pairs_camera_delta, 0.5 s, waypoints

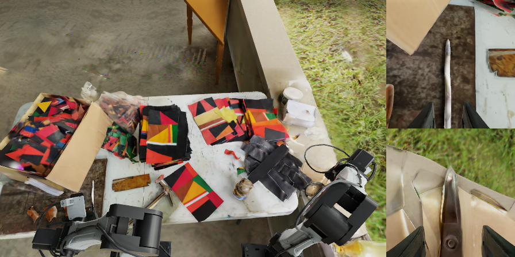R 567 205 961, 41 28 87, 52 71 -48, 49. L -378 278 888, -16 -32 93, 98 -18 10, 25. Camera 970, 0 -56 -83

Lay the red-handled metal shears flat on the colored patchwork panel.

R: position x=-5 y=+23 z=+27 rotation rx=-0.4 ry=-0.4 rz=+0.2 grip=+1 | L: position x=+0 y=+0 z=+0 rotation rx=-0.1 ry=+0.0 rz=+0.0 grip=-1
